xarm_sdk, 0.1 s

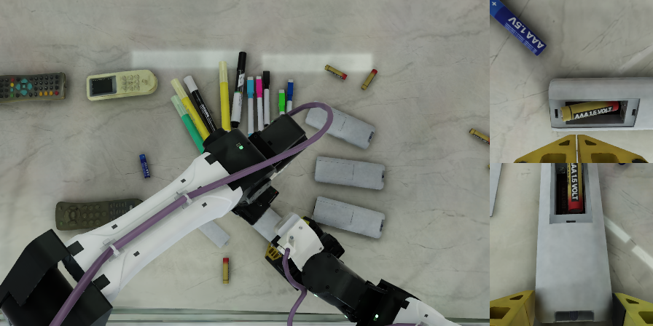R 186 -59 14, 53 53 -66, 71 -70 0, 44. L 253 15 57, -2 1 -100, -66 -75 0, 0. Camera 151 -1 847, 20 1 -98, 0 -100 -1
right.set_servo_cartesian([185.8, -58.8, 14.2, 179.6, -48.3, 45.9])
right.set_gripper_position(407)
left.set_servo_cartesian([252.7, 14.6, 57.4, 179.7, 1.0, -41.3])
left.set_gripper_position(0)

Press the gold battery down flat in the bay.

right.set_servo_cartesian([185.8, -58.9, 14.0, 179.6, -48.3, 45.9])
right.set_gripper_position(319)
left.set_servo_cartesian([251.4, 17.2, 60.3, 179.6, 1.1, -41.2])
